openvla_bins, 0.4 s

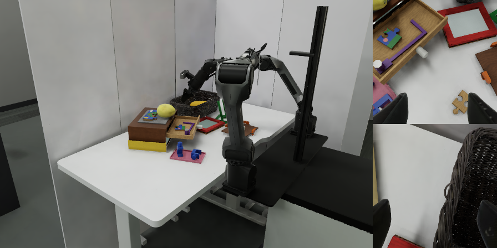R -4 -141 1604, -54 65 53, 33 -42 85, 74. L 157 -123 1244, -30 45 84, 86 -24 44, 49. Camera 636, 1 -92 -38

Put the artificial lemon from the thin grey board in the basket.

118 135 94 129 117 136 191 131 128 108 136 150 145 127
